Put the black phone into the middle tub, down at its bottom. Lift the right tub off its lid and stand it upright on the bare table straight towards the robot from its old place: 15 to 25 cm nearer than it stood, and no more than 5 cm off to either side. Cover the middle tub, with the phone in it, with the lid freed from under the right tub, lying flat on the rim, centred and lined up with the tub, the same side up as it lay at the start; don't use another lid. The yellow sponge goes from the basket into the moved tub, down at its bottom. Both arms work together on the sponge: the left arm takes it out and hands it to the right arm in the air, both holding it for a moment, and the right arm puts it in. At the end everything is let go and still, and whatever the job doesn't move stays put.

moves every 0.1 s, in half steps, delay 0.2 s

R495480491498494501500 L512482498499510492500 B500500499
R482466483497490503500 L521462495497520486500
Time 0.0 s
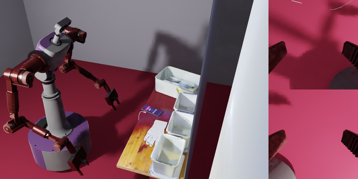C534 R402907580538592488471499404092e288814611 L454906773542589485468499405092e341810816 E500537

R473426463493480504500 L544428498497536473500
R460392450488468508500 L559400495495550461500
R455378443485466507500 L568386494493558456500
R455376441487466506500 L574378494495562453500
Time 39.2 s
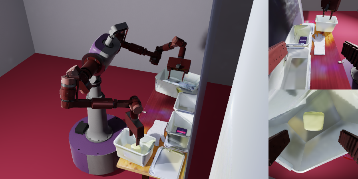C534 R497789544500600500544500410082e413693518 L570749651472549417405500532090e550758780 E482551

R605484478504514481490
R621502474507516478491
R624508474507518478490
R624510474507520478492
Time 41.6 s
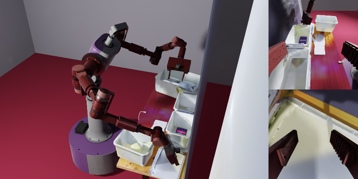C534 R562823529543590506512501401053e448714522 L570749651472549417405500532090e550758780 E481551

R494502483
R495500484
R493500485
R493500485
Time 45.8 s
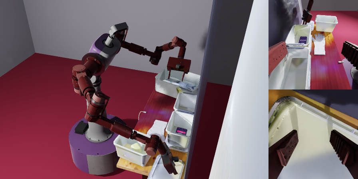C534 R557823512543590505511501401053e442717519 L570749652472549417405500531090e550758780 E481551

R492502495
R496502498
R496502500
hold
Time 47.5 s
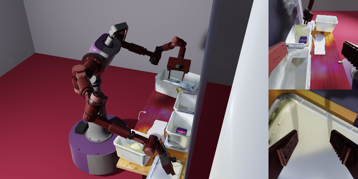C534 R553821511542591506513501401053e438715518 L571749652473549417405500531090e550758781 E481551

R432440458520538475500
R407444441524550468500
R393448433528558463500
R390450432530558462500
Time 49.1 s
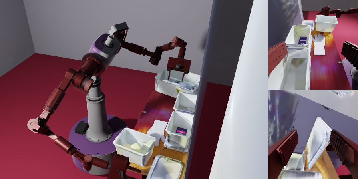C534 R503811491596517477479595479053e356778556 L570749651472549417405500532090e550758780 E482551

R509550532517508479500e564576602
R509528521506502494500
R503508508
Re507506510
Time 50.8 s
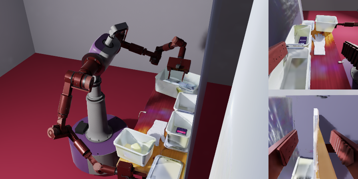C534 R514824497596499472501600500053e378807582 L570749651472549417405500532090e550758780 E482551

R502500499500502500460
R501502502500500500470
R501500502500500500483
R500500500500500500495
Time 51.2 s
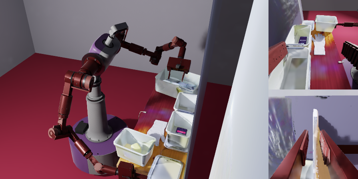C534 R515824496596499471501600500012e379807582 L570749651472549417405500532090e550758780 E482551

R500500500500500500495
R500500500500500500495
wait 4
R502492499
R503482501
R506454498
R508430497
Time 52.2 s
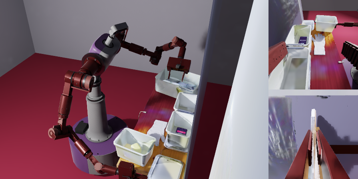C534 R515822496596499471501600499006e378807581 L570749651472549417405500532090e550758780 E482551

R508404497
R506388498
R503378501
R500374500
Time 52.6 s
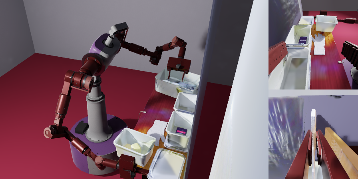C534 R517805496596499471501600500006e372801573 L570749651472549417405500532090e550758780 E482551

R499374503
R499378503
R506402524
R514424548
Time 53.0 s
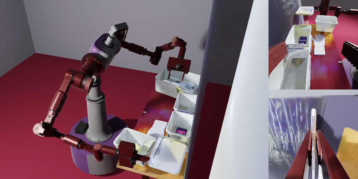C534 R517778496596499471502600500006e362784556 L570749651472549417405500532090e550758780 E482551

R529460581
R539490608498496501496
R542500620e532446436
R543504622e553462435
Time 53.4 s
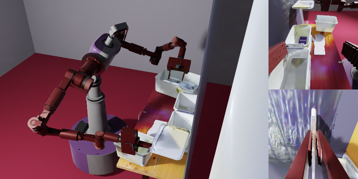C534 R521765509596499471501600499006e359768542 L570749651472549417405500532090e550758780 E482551

R543500622
R546498623
R547500624503496498496
R547500624
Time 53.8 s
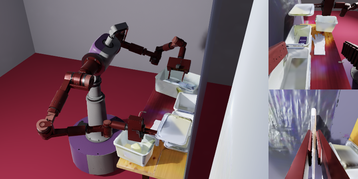C534 R530766536596499472500600498006e370768534 L570749651472549417405500532090e550758780 E481551

R547504624
R546508625
R535534594
R524560563
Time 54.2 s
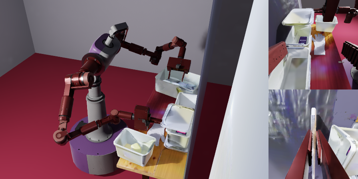C534 R540768562596499473500600499006e387788542 L570749651472549417405500532090e550758780 E481551

R516574528
R512578507
R509554499e481518534
R509528499e490516528
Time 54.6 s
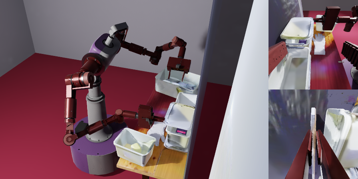C534 R545780574597499474502600500006e394799553 L571749652473549417405500531090e550758780 E481551

R503512498
hold
hold
hold
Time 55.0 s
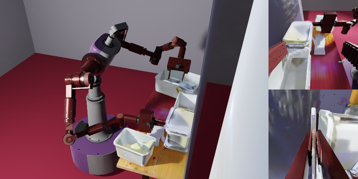C534 R546786573596499474501600500006e392801557 L571749652472549417405500531090e550758780 E481551

hold
R504502500500498500496
R505506497
R508512495
R510516494500498500496
R507516496
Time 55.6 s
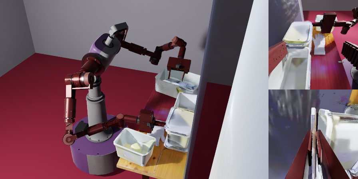C534 R547787573597499475501600500006e392801557 L571749652472549417405500531090e550758780 E481551

R503516498
R502510499
R500506500
Re495506510
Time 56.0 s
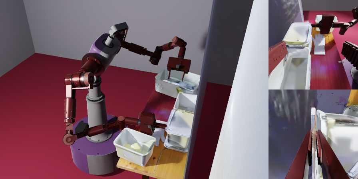C534 R549790572597499475501600500006e392801557 L571749652472549417405500531090e550758780 E481551

Re497504509
hold
hold
hold
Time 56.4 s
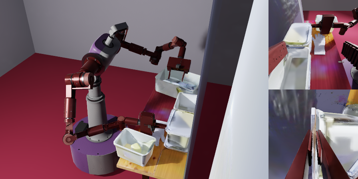C534 R549790572597499476501600500006e391802558 L571749652472549417405500531090e550758780 E481551

R500500500500500500532
R500500500500500500532
R500500500500500500514
hold
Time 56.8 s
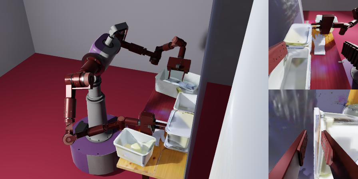C534 R549790572597499476501600500029e391802558 L571749652472549417405500531090e550758780 E481551

hold
hold
R489500502500500500507
R477500505500500500506
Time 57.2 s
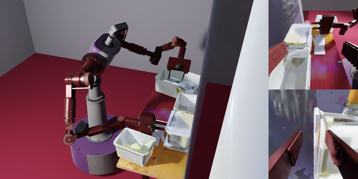C534 R549790572597499476501600500037e391802558 L571749652472549417405500531090e550758780 E481551

R459490510500500500521
R445480514500500500519
R456448509498500501527
R473418506498500501522
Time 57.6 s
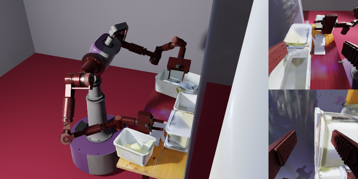C534 R542789574597499476501600500059e387800557 L571749652473549417405500531090e550758780 E481551

R486430504502500499514e505500497
R494450502502500499509e506506506
R497476499
hold
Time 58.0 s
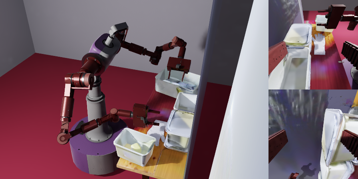C534 R536775576597499476501600499091e384798555 L570749652472549417405500531090e550758780 E481551

hold
hold
hold
hold
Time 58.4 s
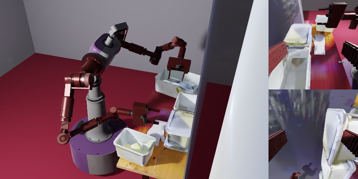C534 R536773576597499476501600500092e385798555 L570749652472549417405500531090e550758780 E481551

hold
hold
hold
hold
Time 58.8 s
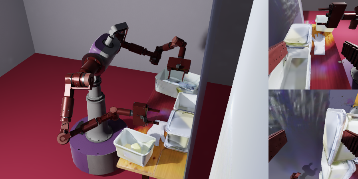C534 R536773576597499476501600500092e385798555 L570749652472549417405500531090e550758780 E481551

hold
hold
hold
hold
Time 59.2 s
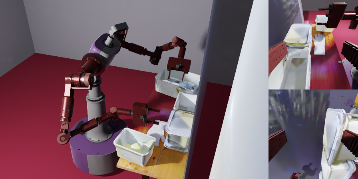C534 R536773576597499476501600500092e385798555 L570749652472549417405500531090e550758780 E481551

done
